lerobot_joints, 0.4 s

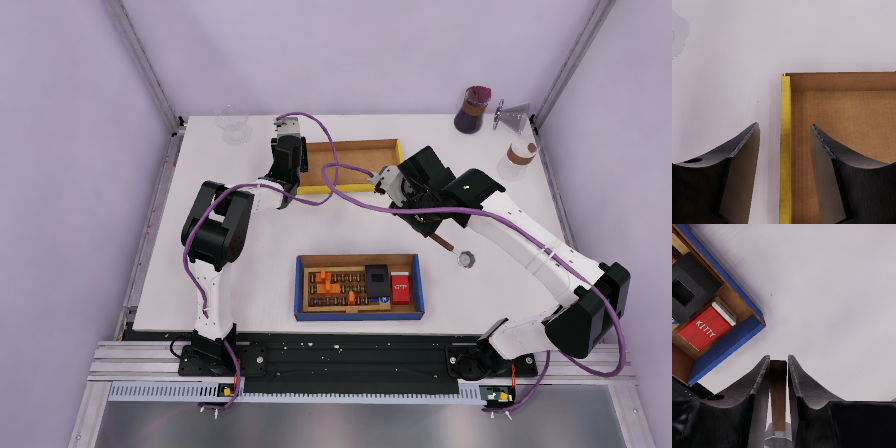R joints 39 80 79 -61 5 -18, 254 -134 198, 40 24 -88, 79 -58 20, 13. L joints -20 119 71 26 -23 -8, 550 173 77, 94 6 -33, 6 -100 -1, 40. Camera -179 25 966, 49 2 -87, 1 -100 -2
{"right_j1.pos": 39.4, "right_j2.pos": 80.1, "right_j3.pos": 78.8, "right_j4.pos": -61.0, "right_j5.pos": 5.5, "right_j6.pos": -18.3, "right_grip.pos": 15, "left_j1.pos": -20.2, "left_j2.pos": 119.1, "left_j3.pos": 71.5, "left_j4.pos": 26.1, "left_j5.pos": -22.6, "left_j6.pos": -8.3, "left_grip.pos": 47}

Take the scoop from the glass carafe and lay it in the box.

{"right_j1.pos": 49.4, "right_j2.pos": 87.7, "right_j3.pos": 82.8, "right_j4.pos": -66.0, "right_j5.pos": 0.2, "right_j6.pos": -16.6, "right_grip.pos": 0, "left_j1.pos": -20.2, "left_j2.pos": 119.1, "left_j3.pos": 71.5, "left_j4.pos": 26.1, "left_j5.pos": -22.6, "left_j6.pos": -8.3, "left_grip.pos": 46}
